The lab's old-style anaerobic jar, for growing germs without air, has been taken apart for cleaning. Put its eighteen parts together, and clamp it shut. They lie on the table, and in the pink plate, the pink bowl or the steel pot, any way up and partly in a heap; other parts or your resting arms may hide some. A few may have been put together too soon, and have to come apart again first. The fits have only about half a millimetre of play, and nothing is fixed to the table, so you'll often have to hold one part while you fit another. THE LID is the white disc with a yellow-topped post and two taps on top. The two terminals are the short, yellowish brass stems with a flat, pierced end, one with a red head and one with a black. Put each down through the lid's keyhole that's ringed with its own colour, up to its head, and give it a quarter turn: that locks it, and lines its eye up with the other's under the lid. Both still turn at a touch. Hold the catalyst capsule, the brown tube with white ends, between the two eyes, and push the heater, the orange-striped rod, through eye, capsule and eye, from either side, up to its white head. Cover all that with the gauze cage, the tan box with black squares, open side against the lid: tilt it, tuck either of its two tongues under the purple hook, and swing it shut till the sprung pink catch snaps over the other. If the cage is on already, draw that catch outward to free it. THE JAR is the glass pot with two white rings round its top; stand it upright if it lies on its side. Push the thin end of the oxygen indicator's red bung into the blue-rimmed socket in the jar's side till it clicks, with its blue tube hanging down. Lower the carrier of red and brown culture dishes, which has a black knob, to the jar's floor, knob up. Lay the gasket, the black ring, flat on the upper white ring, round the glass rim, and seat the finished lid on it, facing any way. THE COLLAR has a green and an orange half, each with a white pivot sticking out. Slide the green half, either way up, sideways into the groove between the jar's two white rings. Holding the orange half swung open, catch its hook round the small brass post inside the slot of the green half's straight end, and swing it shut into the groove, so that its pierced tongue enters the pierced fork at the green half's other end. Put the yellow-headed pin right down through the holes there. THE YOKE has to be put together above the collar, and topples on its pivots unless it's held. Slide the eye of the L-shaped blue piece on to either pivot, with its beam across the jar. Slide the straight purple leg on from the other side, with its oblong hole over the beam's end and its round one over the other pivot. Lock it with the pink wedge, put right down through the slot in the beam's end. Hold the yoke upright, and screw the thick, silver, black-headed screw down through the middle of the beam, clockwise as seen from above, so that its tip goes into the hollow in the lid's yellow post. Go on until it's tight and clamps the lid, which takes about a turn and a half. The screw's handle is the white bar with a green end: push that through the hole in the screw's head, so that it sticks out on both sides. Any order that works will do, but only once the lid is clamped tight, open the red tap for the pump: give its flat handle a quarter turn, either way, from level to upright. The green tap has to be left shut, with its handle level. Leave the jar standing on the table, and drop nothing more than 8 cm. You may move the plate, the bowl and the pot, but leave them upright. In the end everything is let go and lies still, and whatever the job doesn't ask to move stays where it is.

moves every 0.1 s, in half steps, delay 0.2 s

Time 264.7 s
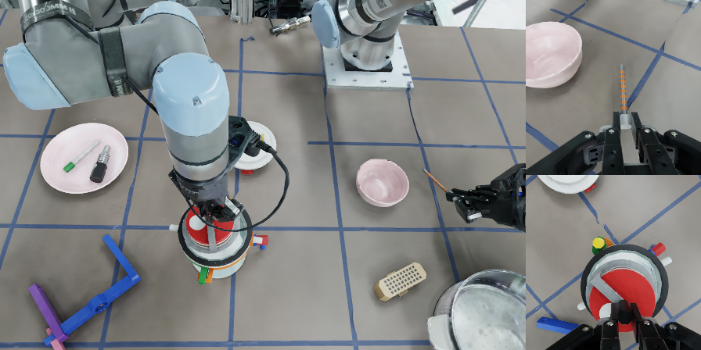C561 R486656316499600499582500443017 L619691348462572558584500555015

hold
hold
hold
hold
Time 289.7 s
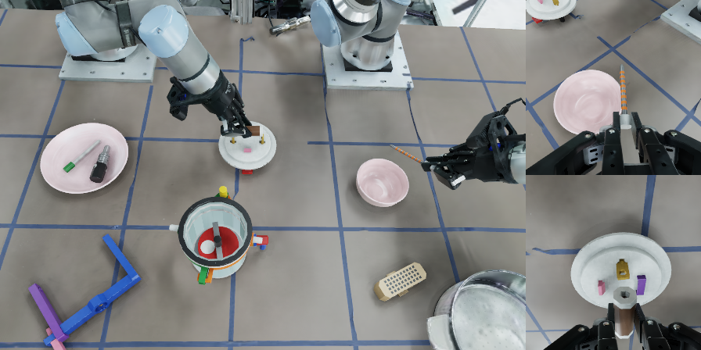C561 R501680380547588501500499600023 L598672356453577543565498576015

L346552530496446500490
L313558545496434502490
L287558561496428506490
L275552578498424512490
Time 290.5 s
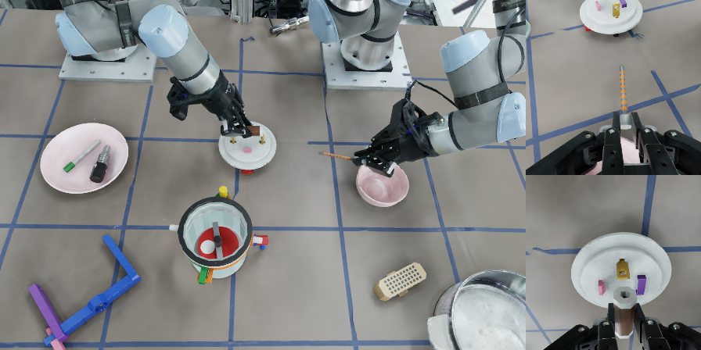C561 R501680380547588501500499600023 L560683366437576516526501597015

L381506576506462518490
L423502553504476514490
L454500531502486508490
L476500516500494504490
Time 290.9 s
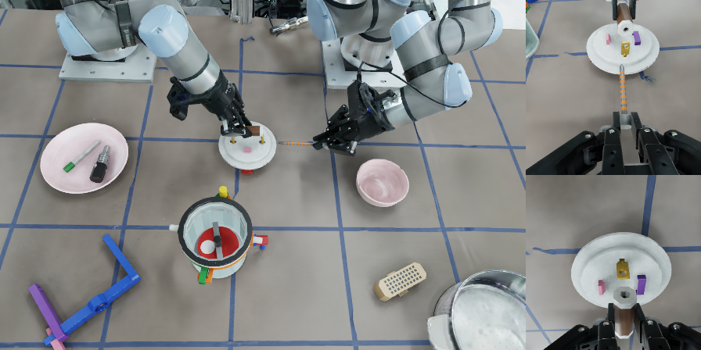C561 R501680380547588501500499600023 L540685377429570502503501600015

L490500508
L496500504
hold
hold
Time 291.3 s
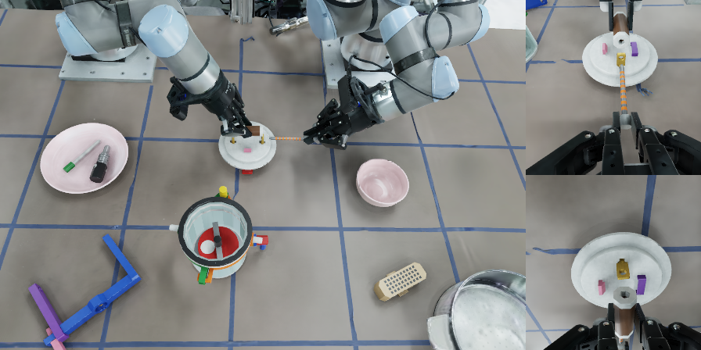C561 R501680380547588501499499600023 L536685380427568499499500600015

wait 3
R498500500500500502490 L498500498
R498502500500498504490 L494500498502500502490
R496504500 L490500498
R496506500500498506490 L488500498
R496510500 L490500498
R498512500 L494500500
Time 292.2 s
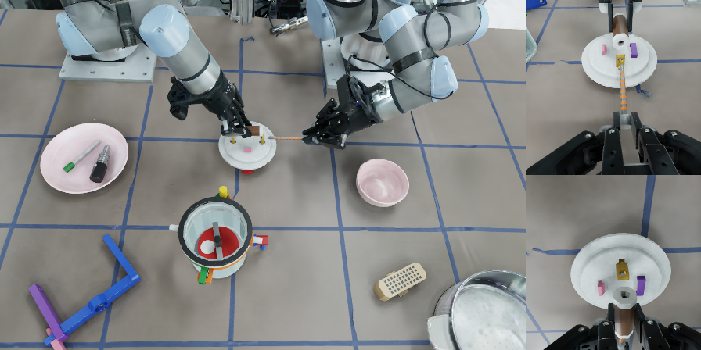C561 R501680380546589501499499600023 L535685380426568499499500600015

R498512500 L496500500
R500512498
R500512498
R500514498
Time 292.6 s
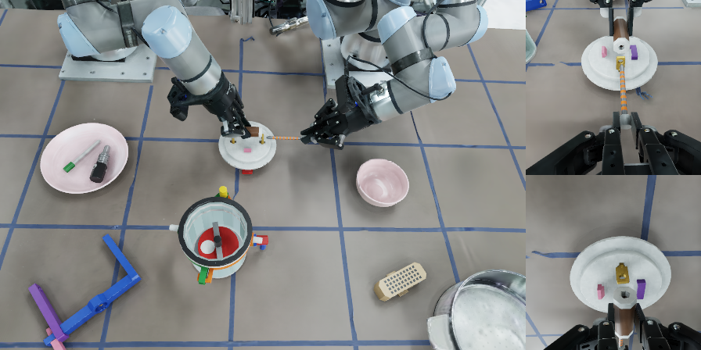C561 R501681380545589501499499600023 L534685380426567500499499600015

R500512500
R500512500
R500512502
R500512502
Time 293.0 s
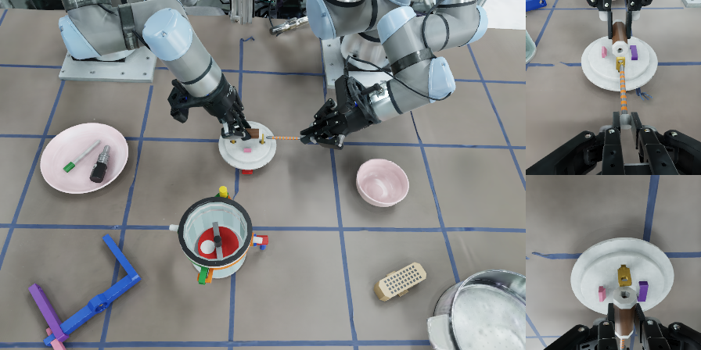C561 R501682380545589501499499600023 L534685380426567500499499600015

R500512502
R498510502
R498510502
R498510502
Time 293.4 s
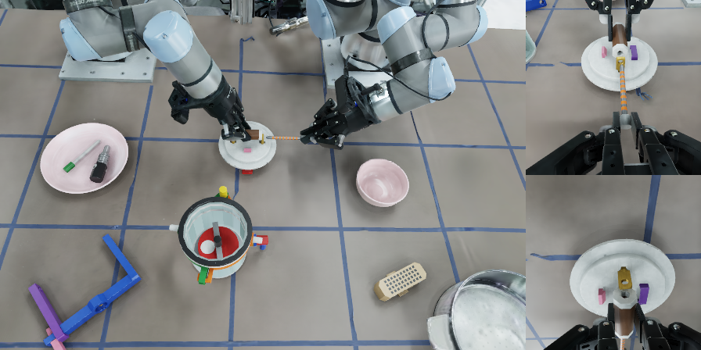C561 R501683380545589501499500600023 L534685380426567500499499600015

R498510502
R500510500
R500510500
R500510500
